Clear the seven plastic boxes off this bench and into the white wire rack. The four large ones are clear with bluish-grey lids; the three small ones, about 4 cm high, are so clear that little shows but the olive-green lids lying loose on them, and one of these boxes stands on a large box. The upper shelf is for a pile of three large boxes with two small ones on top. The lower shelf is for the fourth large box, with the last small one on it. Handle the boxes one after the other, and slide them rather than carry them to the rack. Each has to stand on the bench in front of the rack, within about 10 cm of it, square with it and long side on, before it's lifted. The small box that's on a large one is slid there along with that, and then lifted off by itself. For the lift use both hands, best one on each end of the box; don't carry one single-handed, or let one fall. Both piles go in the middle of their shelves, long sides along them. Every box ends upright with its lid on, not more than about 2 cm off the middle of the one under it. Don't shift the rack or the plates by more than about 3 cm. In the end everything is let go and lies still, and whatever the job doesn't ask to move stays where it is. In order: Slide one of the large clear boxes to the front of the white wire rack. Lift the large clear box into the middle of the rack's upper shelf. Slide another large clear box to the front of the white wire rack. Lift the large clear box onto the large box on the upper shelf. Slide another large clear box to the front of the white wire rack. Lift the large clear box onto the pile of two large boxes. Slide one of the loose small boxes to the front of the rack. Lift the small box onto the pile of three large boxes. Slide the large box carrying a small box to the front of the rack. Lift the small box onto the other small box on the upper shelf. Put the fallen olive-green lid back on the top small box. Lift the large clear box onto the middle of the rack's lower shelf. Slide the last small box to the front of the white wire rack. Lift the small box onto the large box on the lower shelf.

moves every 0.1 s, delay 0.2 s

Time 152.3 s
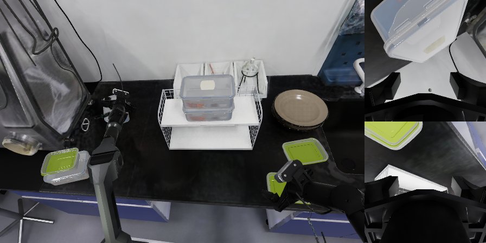C551 R553663311456577547424495436086 L393674434468542585416445496085

hold
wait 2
L502511504499500498500
L503522508499499496500
L501527503497499496500
L499532494494499497500
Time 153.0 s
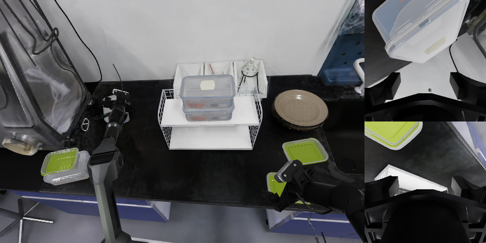C551 R553663311456577547424495436086 L394676435469542585415447495085

L498529493495499499500
L498527495496498499500
L498523498
L497524499
L498528499
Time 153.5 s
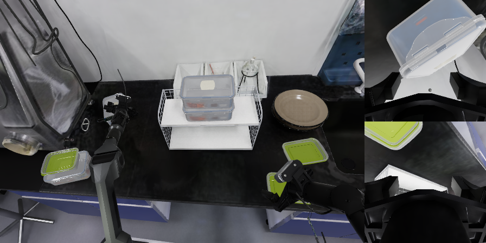C551 R553663311456577547424495436086 L393684434468546583414448496085

L498529499
L499523500
L500516500
L499516499
L498516498
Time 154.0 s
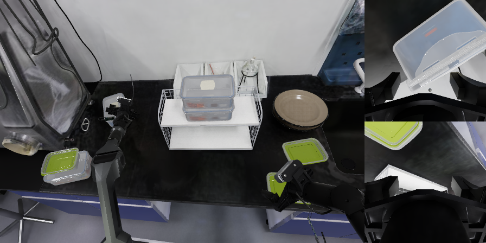C551 R553663311456577547424495436086 L394688434469545584415448496085

L498516498
L498516498
L498516498
L498515497
L498514497
L498514497
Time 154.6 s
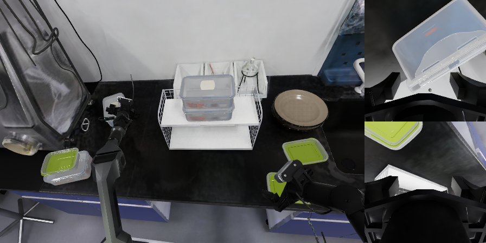C551 R553663311456577547424495436086 L394688435469544584415448496085

L499513497
L499512496
L500510493497499499500
L501509489496498499500
L502507486495497498500
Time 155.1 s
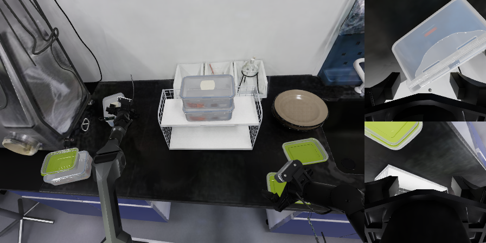C551 R553663311456577547424495436086 L394688435469545584415447496085

L503506484494497498500
L504506481493496498500
L504506478493496498500
L505507476493495498500
L506507475493495498500
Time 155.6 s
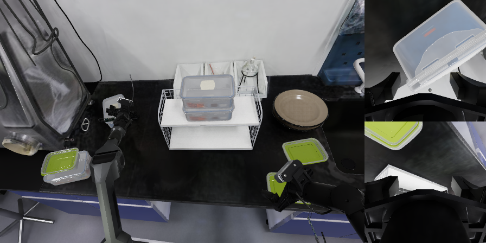C551 R553663311456577547424495436086 L395688429467550580415447498085

L506508473492495498500
L507509471491495499500
L508509468491494499500
L509510465490494499500
L510510464490494498500
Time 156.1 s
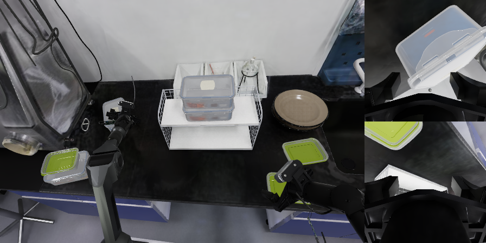C551 R553663311456577547424495436086 L397689419463557573415447499086

L511511463491494498500
L511511463491494498500
L512512463492494498500
L512512463492495499500
L512513462492495499500
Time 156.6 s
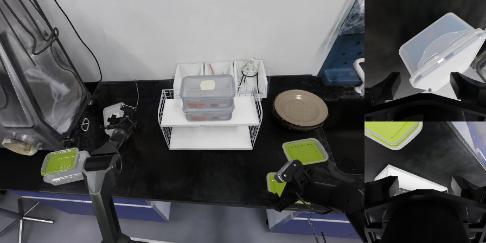C551 R553663311456577547424495436086 L401689408460564566415447499086

L512513462492495499500
L512513462491495500500
L513514463491495500500
L513514462492495499500
L514514462493496499500
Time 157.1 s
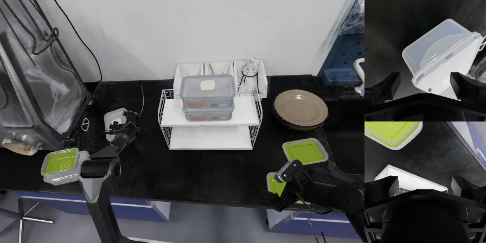C551 R553663311456577547424495436086 L406689396457568559415447500086

L514514462494496499500
L515515462494497500500
L515515462495497500500
L515516462495498501500
L515516463495498501500
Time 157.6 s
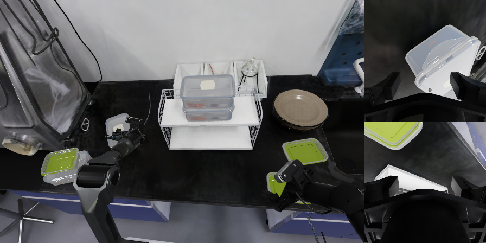C551 R553663311456577547424495436086 L412689384457571555414449499086

L515516463494498501500
L516516463494497501500
L516516463494497501500
L516516463495497501500
L516516463495498501500
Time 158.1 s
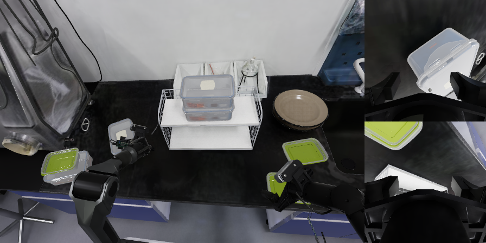C551 R553663311456577547424495436086 L420689371456572554415448500086

L517516463494498501500
L517513464495497500500
L517510465496497500500
L517508465497496500500
L517506466498496500500
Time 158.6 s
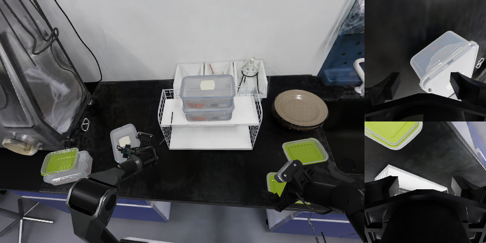C551 R553663311456577547424495436086 L427690361456573552414449500086

L509505475498497501500
L501504486498498502500
L495499496499499505500
L494497500499500505500
L493497500499500506500
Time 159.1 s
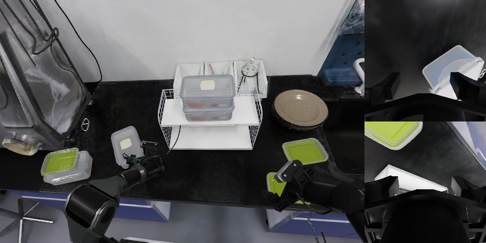C551 R553663311456577547424495436086 L433692352458576549412453497086

L493497501499501506500
L494497501500501505500
L497498502500501504500
L498499502
hold
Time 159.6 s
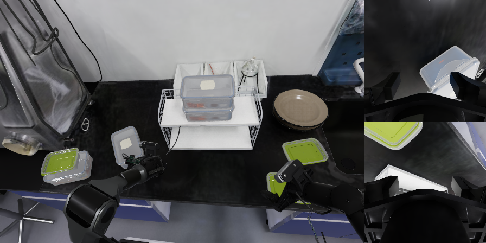C551 R553663311456577547424495436086 L432691351455575549413450497086

hold
hold
hold
hold
L507501492
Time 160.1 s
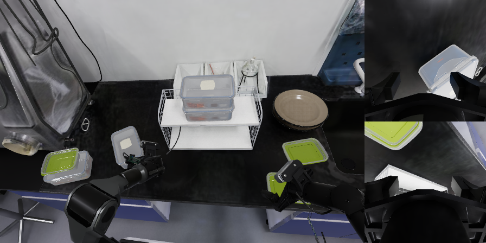C551 R553663311456577547424495436086 L432691352454574549414449497086

L514501483
L518501477499499499500
L517501473
L515500475499497499500
L513501477
L510501480
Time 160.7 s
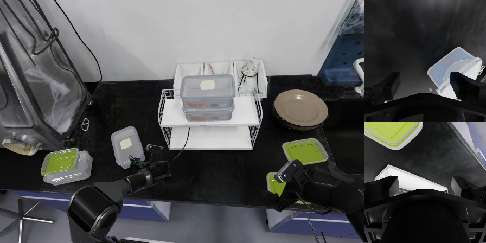C551 R553663311456577547424495436086 L440691345455574549415448500086

L507501482
L503497486501498500500
L500495489502498502500
L495487494502499503500
L492480499503499504500
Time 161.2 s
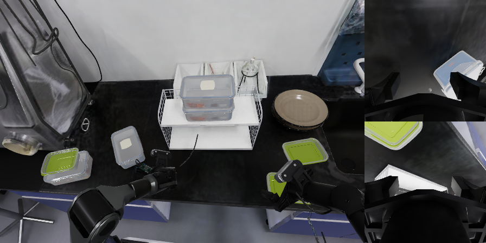C551 R553663311456577547424495436086 L444690341454574550415448499086

L494475498501499502500
L498473496499499499500
L502473493498498497500
L502475491497498496500
L501484492497498497500
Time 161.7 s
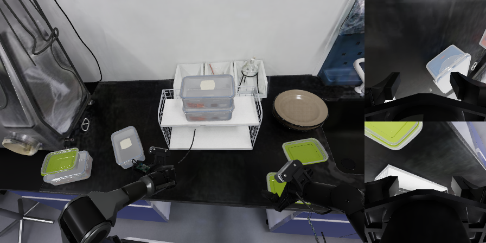C551 R553663311456577547424495436086 L443681340453572551415447498086

L500492495
L500498497
hold
hold
hold
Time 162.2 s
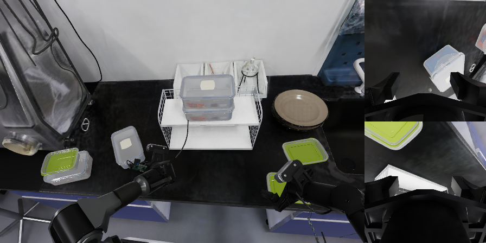C551 R553663311456577547424495436086 L443677338454575548414448498086

hold
hold
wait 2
L492487522503488488500
L485474544506476475500
L471468557508470468500
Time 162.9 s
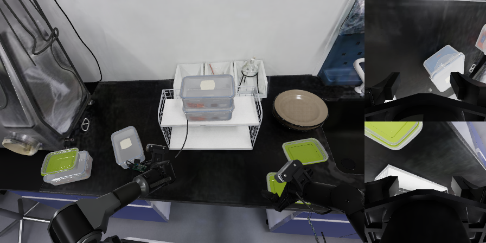C551 R553663311456577547424495436086 L442674342456577546411455489086

L463471560508470468500
L455478557508473470500
L451481556510475471500
L448480555513478472500
L447477558517481473500
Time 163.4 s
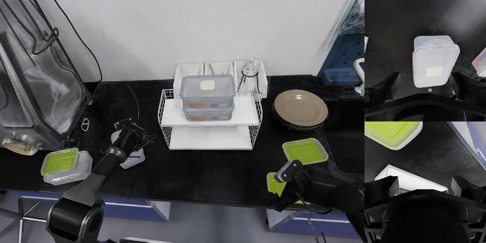C551 R553663311456577547424495436086 L423664361469588535415490449086

L446473559521484475500
L445470560524486477500
L444466560527489479500
L444462561529490481500
L449477558527492481495
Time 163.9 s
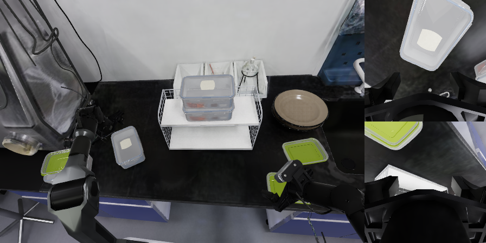C551 R553663311456577547424495436086 L395660381489589545436528428086

L454492554524493480495
L473518541515496481500
L490535530508498482500
L501533521504499488500
L504524517503499492500
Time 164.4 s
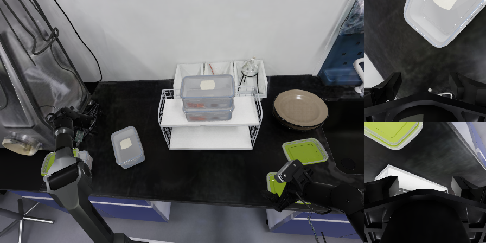C551 R553663311456577547424495436086 L380673392506586550451547426082

L503507515505498495500
L503496514507498497500
L502484515509497498500
L502477516510497499500
L502474516511497499500
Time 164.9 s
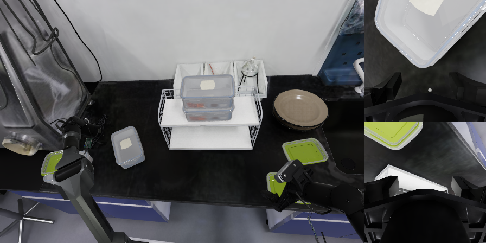C551 R553663311456577547424495436086 L381689391513590542453543423082

L502473516511497499500
L502473516511497499500
L502473516511497499500
L502474515510497499500
L502479511508498499500
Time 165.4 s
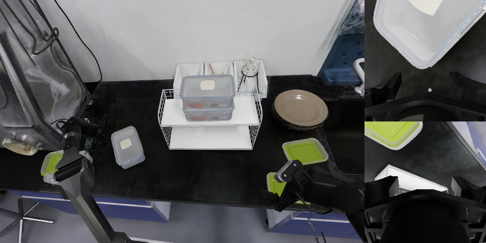C551 R553663311456577547424495436086 L381688392513589544454544423082

L501486507505499500500
L500493504
L500498502
hold
hold
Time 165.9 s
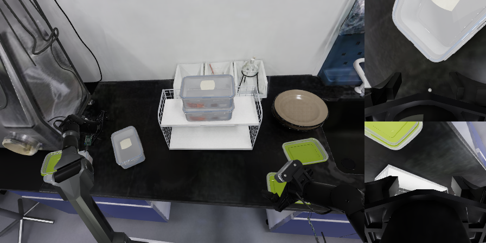C551 R553663311456577547424495436086 L381683395512586550455550426082

hold
L498518491494502500500
L497535482487503501500
L501540481486503500500
L505539482487503498500
L514528482489502496500
L521520480490503495500
L523516474490501493500
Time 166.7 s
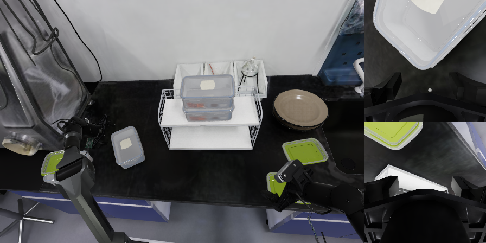C551 R553663311456577547424495436086 L382691392513590541453543423082

L521511470489498491500
L521507465488494488500
L522508460486492486500
L526509455484490484500
L530509451482490483500
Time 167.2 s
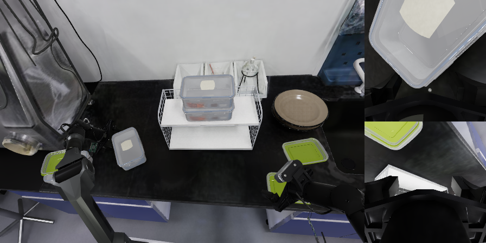C551 R553663311456577547424495436086 L389694383521592534460540417082

L534509450480489483500
L537510451479488483500
L540512452478487483500
L544515453477487484500
L547517453475488485500
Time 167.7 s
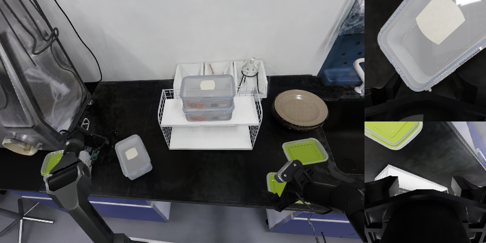C551 R553663311456577547424495436086 L399694368531592523482530406082

L548518453474488486500
L549518454473487488500
L549518455472487490500
L549517457477487492500
L548516458482487493500
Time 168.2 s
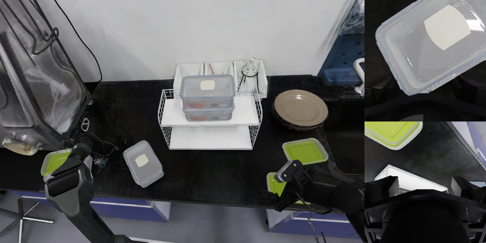C551 R553663311456577547424495436086 L415697356539592509503508400082

L547515460486487495500
L547515462488487495500
L547516463488487496500
L547516464488487496500
L546516464488487497500
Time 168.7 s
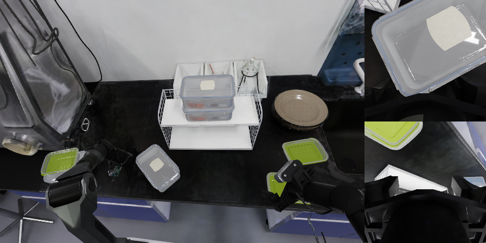C551 R553663311456577547424495436086 L434698345538592511524502403082

L545516465489488497500
L544517465489488498500
L543518466489488499500
L540518467489489500500
L537518469490489500500
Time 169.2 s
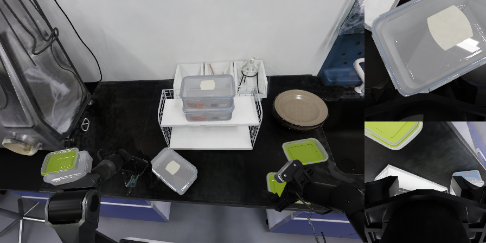C551 R553663311456577547424495436086 L449698338536592517539502408082

L530518472490491501500
L525519474490492501500
L519519477490494502500
L514519478491495503500
R495499506499500499500 L508519480491497503500
